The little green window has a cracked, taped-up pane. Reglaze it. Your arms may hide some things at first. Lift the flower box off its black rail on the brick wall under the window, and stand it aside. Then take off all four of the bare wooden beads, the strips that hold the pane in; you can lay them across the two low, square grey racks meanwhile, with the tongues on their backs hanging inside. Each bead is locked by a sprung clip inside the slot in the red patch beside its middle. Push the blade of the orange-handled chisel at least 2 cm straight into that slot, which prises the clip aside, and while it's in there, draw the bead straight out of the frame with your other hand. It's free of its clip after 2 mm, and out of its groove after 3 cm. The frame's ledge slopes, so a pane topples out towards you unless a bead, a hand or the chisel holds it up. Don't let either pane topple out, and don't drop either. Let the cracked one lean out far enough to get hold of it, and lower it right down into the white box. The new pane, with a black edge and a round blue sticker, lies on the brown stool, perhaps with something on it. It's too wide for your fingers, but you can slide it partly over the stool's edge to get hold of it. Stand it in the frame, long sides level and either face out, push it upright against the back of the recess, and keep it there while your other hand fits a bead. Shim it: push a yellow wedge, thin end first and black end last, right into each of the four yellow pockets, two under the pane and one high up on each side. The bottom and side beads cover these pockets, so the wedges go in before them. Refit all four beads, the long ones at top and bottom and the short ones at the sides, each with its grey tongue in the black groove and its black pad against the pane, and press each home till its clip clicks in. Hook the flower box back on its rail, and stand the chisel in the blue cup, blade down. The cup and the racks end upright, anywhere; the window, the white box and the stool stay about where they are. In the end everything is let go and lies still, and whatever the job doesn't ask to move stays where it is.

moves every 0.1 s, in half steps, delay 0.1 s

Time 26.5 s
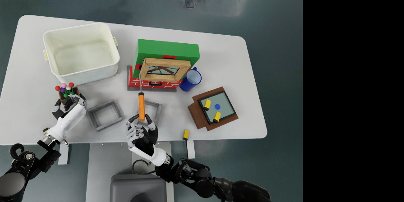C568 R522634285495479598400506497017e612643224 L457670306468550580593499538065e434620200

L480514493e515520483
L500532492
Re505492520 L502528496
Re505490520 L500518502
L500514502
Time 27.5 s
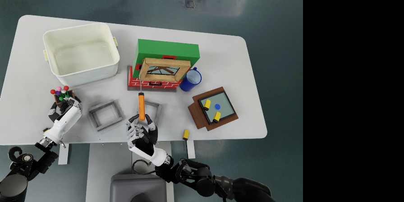C568 R522635285495479598400507497017e613642227 L454677305465551579591500540065e438625199

Re503492516 L500508500
L502504500
hold
hold
hold
L500502500500500500527
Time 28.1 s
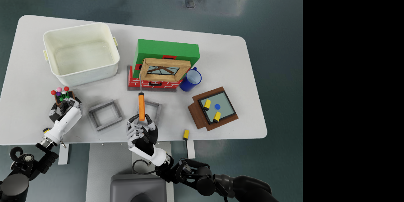C568 R522635285495479598400507497017e613641228 L453678305465551579591499540065e438626199

L500502500500500500527
L500502500498500500521
L500500500500500500506
hold
hold
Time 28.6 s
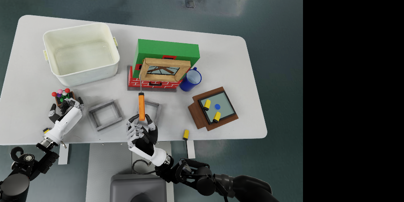C568 R522635285495479598400507497017e613641229 L454678305466551579592499540084e438626199

hold
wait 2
L505488486
L511474472
L514470465
L512474462
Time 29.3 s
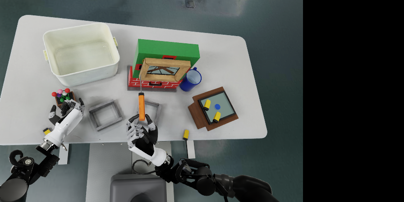C568 R522635285495479598400507497017e613641229 L455674302466550579591499540084e437624196

L505486476
L500498490
hold
hold
hold
L536468508500504500460
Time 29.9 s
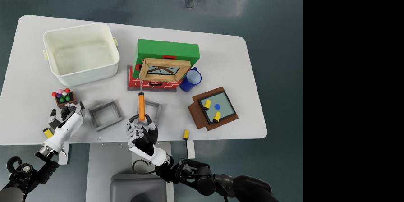C568 R522635285495479598400507497017e613641229 L457672299466551579592499540084e436621192

L573436515502508498460
L591416522504512496471
L587418524502512496493
L585414532504510498500e511520523
L584414538504510498500e519530533
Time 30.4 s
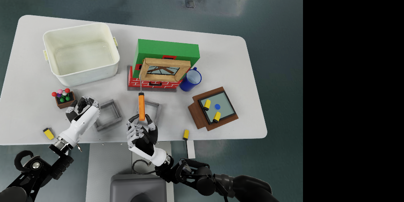C568 R522635285495479598400507497017e613641229 L474656303472551581594498534039e435621194

L591414536502512494500
L589410536504512494500
L593412532504512496500
L597416528504512496500e545540570
L589434526504512498500e553542564
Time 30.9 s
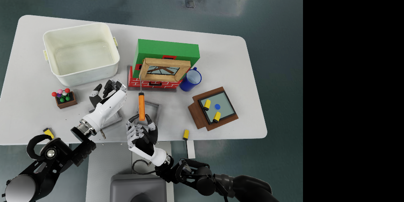C568 R522635285495479598400507497017e613641229 L495637311480552583597497525039e439626206

L583458522502510498500
L571472519500508500500
L553478516500506498500
L543486514502506500500
L538494512502506502500
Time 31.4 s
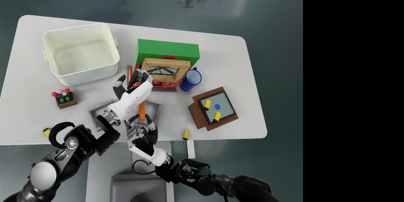C568 R522635285495479598400507497017e613641229 L512629316486552584598497518039e448632219

L534496509500504502500
L528496509500504502500
L524496507
L520498505
L516498503500502502500
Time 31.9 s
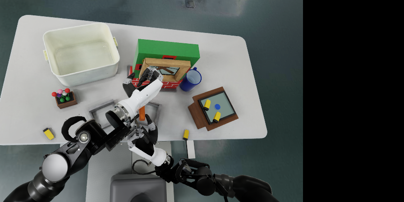C568 R522635285495479598400507497017e613641229 L519629318488552585599498515039e452632225

L514498505
L512498505
L512500503
L512500503500502502500
L510500502
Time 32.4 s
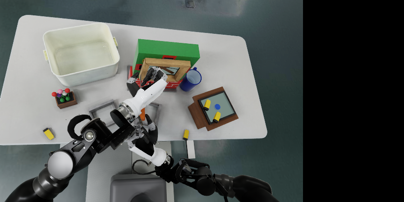C568 R522635285495479598400507497017e613641229 L522629318488552585599500514039e454633227

L506498502
hold
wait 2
R500498504 L501504514
R502498508 L499506526
R502498508500502500490 L499504526
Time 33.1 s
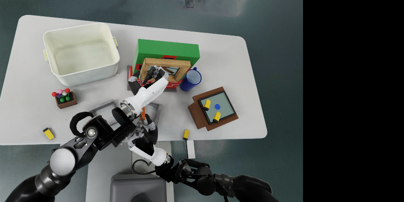C568 R522634285495479598400507497017e613641229 L523630320488552585599500514039e455632228

R499500512 L499500520
R497500516 L499498516
R497500514 L499496512
R498500510 L502496510
R498500510e497494516 L502498510
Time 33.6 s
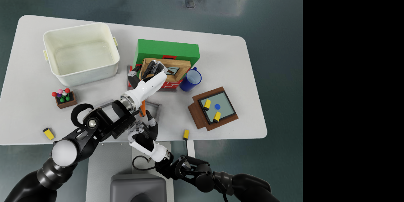C568 R522635288496480598400507498017e612641230 L522630325488552585599501514039e456631231

R497498512e497492516 L502498508
R498496510 L500498508
R500498510 L500498508
R498500506 L500498506e510506498
Le508506498
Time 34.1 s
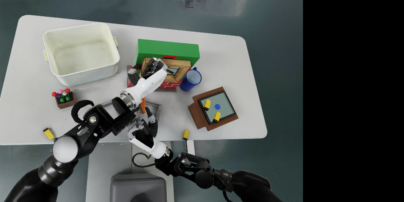C568 R522635291496479598400507498017e611640232 L522630327488552585599501514039e456631232

L504502498
hold
hold
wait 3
R500498500 L500500500500502498463
R500496500502500500490 L500500500500500498463
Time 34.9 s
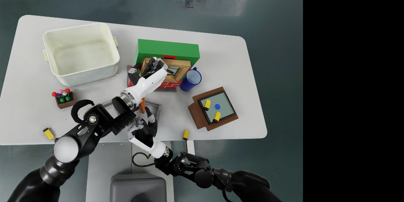C568 R522635291496479598400507498017e611640233 L523630327489552585599500513028e457632232

R500496500 L498500500500500500485
L498500500500500502485
L498500500500500500485
hold
R500500508
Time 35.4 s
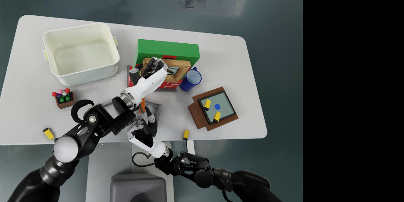C568 R522634291496479598400507497017e611640233 L523630327489552585599500513018e457632232

R499500516
R499500518
R499500516
R499502516
R499502516
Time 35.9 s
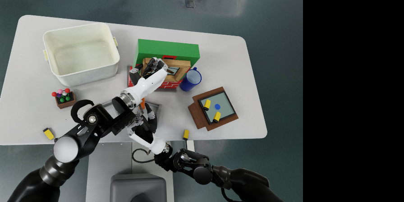C568 R521634294496478598400507497017e610639234 L523630327489552585599499513018e457632232

R501502516
R501502514
R501504512
R501504514
R502502510
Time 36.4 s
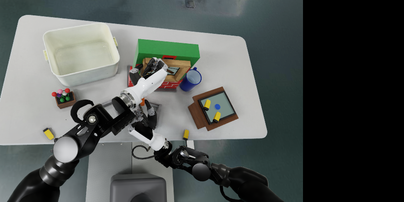C568 R521634297496478597400506497017e609639235 L523630327489552585599499513018e457632232

R502502506
R502502504
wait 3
L500500498
L500500494
L501500488
L501500486
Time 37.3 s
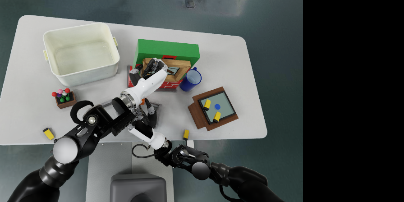C568 R521635298496478598400507497017e609639235 L523630326489552585599499513018e457632231

R501500484 L501502476
R502498464 L501502468
R501496440 L502502462
R497496428 L502502458
R496498444 L503502468
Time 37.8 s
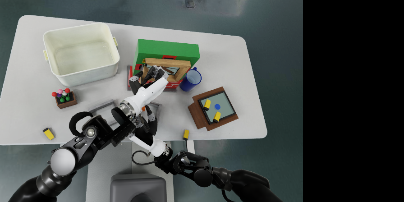C568 R522634290497478598400507499017e611640233 L523629319489551585599499514018e455633227

R494498452 L507502476
R490494450 L507502482
R486494443 L507502488
R491496466e496502498 L506500494e492494504
R495496484e495494514 L506498496e494494506
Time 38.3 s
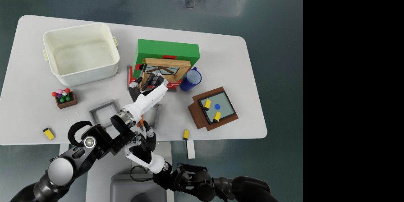C568 R520634279497479598400507498017e613641229 L523630315488552585599500514018e454634224

R491492474 L504496498
R518498461508488498490 L506496498
R546506458512476495490 L506496498
R547514476510482492490 L506498498
R550508498502492494490 L504500498
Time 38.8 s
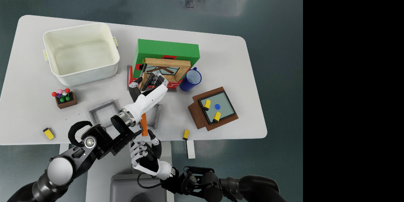C568 R525635272488474596401509490017e620639230 L523630315488552585599500514018e453633224

R560502511498496496490
R561500515498498496490
R555498526494506498490 L504502496508504510490
R552494538490514502490 L504504492513508519490
R546494538490516504490e521496481 L500502494515508519490e476482503
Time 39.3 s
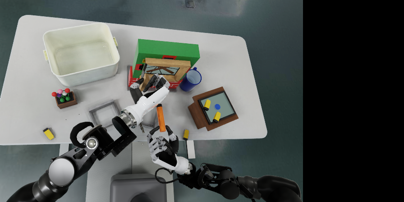C568 R540635278489478597401511492017e632633229 L524630314488548587599504511018e453633224

R551488524492510506490e529494475 L500504494515508519490e474478505
R561486515492506508490 L496502494517508523490
R562484511494506508490 L498502494515508521490
R560484513494500502490 L500504494515510521490
R561482517494494496490 L500508492517510523490
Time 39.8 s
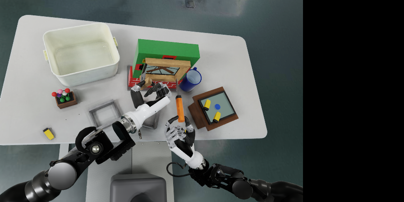C568 R555632285499486599400506500017e640630225 L525631312489534594598520504018e448629225

R555482516498494494490 L498508492515508519490
R528488507 L500508490517512521490
R504496498e505502484 L501512486521514527490
R494496494e499510482 L499514488521516529490
R496502494 L499514488521516529490
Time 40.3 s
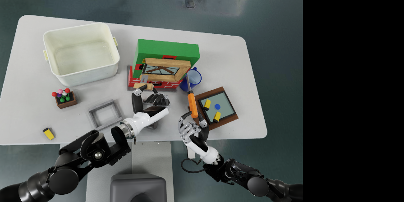C568 R563630288497487599400509498017e648623223 L527633308495515599592540498018e444626224

R494500494 L496514490523516529490
R494498494 L497514488523516527490
R498496496 L494514490523516527490
L496514490523516527490
Re497510484 L496512494523516527490
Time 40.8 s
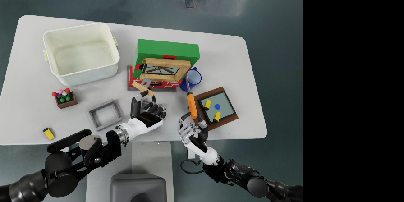C568 R563630288496488599400508497017e647624222 L528636304510495599579562495018e439621224

Re497510482 L496512494523518527490
R500504500 L494510496523518527490
L494510496523518527490
L496510496523518527490
L496510498523518525490
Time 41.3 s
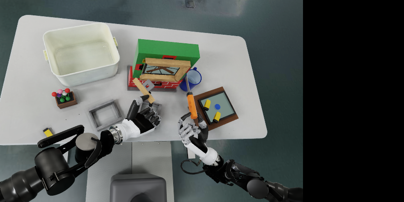C568 R563630288496488599400508497017e647625220 L528640302530479593561579498018e436616226

L494504502515510515490
L494502502513510515490
Re497510486 L498506498517514521490
Re497510484 L496506502515510517490
L498504502515512515490
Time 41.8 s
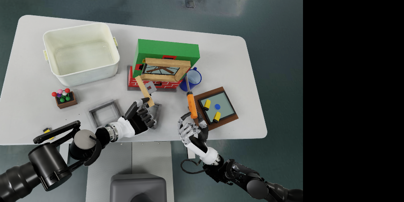C568 R563630288496488599400508497017e647626219 L528642300546472584547588504018e435612228

L498506500519516521490
L496502504515510515490
L496498504506502506490
hold
hold
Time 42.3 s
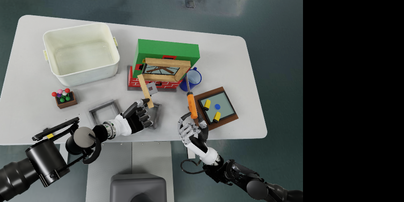C568 R563630288496488599400508497017e647627218 L528643300556469577538592509018e434609230

hold
hold
L498506500510510510490
L500510498519518521490
L498508504523520525490
L500506504523520525490
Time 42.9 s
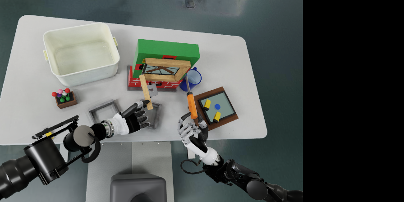C568 R563630288496488599400508497017e647627217 L528645299565469569529595514018e434607231

L500504504523520525490
L500504504523520525490
Re497508488 L500506506523520525490
Re497508486 L500506506523520525490
L502504506523520525490
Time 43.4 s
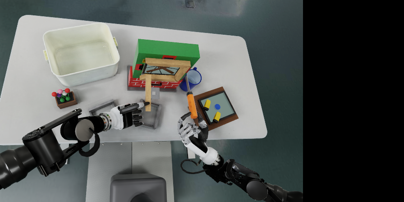C568 R563630288496488599400508497017e646627217 L528648299583475549510595530018e435602236

L502504506523520525490
L502504506523520525490
L504504506523520525490
L504504506523520525490
L504504506521520525490
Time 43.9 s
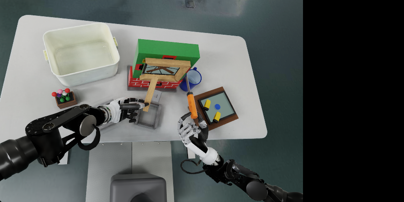C568 R563630288496488599400508497017e646628216 L528651300595489529495587548018e437598240

L504504506521520525490
Re497508488 L506502506523522525490
Re497508488 L506504506523522525490
L506504506523522525490
L506506506521522525490
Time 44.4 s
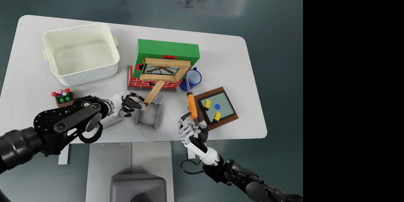C568 R563630288496488599400508497017e646628215 L527653301599509510486574566018e440593245

L506506506521522525490
L506506506523522525490
L506506504523522525490
L504508504521522525490
L506508504521522523490
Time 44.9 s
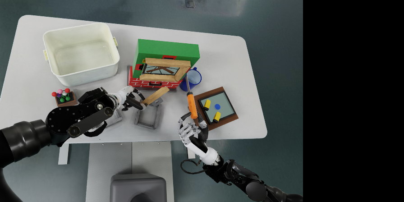C568 R563630288496488599400508497017e646629214 L527656303595532495485556582018e444588250

L506510504521524525490
Re496506490 L504510502519524525490e527470523
Re495508488 L506510504521524525490e529468521
L508502510523524523490
L506506506521524523490
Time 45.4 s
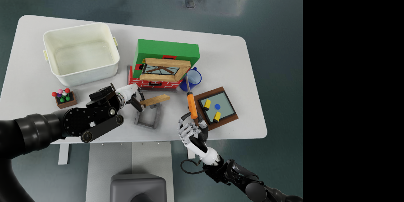C568 R563630288496488599400508497017e645629213 L527660303582555484493537593018e449583254

L504510506521524525490
L504510506521524525490
L506508506521522523490
L506508508519522521490e535474518
L506506506519524521490e539472516
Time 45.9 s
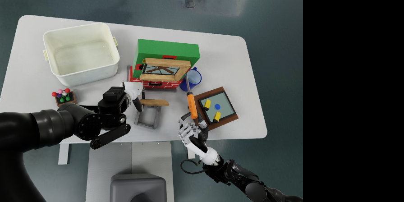C568 R563630288496488599400508497017e645629213 L526664305564574481507519598018e455579258

L509498512521524521490
L508502508519522521490
L506518504512512511490
L506528502
L502534498e518514509
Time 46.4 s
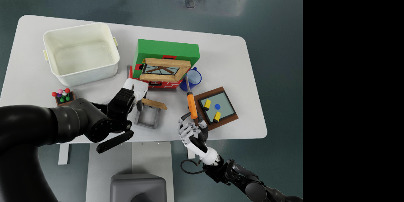C568 R563630288496488599400508497017e645630213 L527666307550585484520507598018e462576261

Re494506490 L502520496e518502507
Re494506490 L506512498
L504514502
L502518500
L502514498
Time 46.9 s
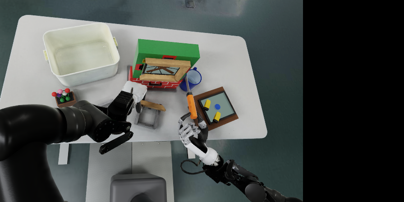C568 R563630288496488599400508497017e645630212 L527671307550585483520507598018e465578262

L502512498
L502512498
L502512498
L502512498
L500508500e510498502
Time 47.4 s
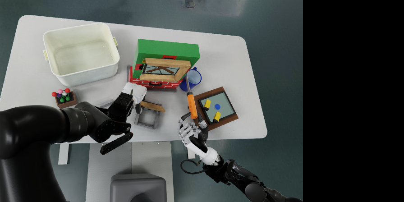C568 R563630288496488599400508497017e645630211 L527674307550585483520508598018e466580262

Le510496502
L504496502
hold
hold
L502500500500500500522
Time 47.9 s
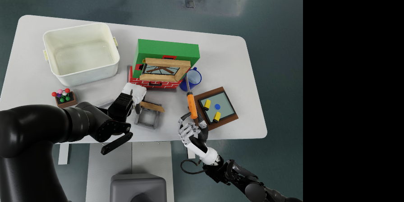C568 R563630288496488599400508497017e645630211 L527675307550585483520508598018e467580263

L502500500500500500522
L502500500500500500515
L500500500500500500505
hold
hold
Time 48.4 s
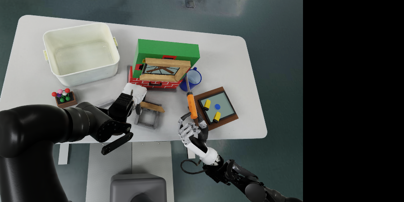C568 R563630288496488599400508497017e645630211 L527675307550585483520508598031e467579263

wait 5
L500472500502504502500
L502444498504506504500
L506440496514516511500
L510452492519524515500
L514458493521528517500
L516458495523528515500
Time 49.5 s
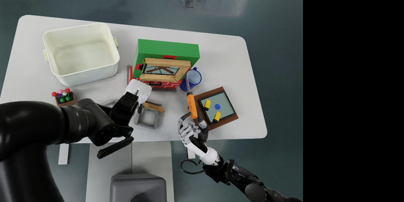C568 R563630288496488599400508497017e645630211 L528664305540591486533501595031e468570262

L520460497523528515500
L520464499523528515500e534458495
L522464501523528515500e538460494
L526462501523530515500
R498500500 L524464505523528517500
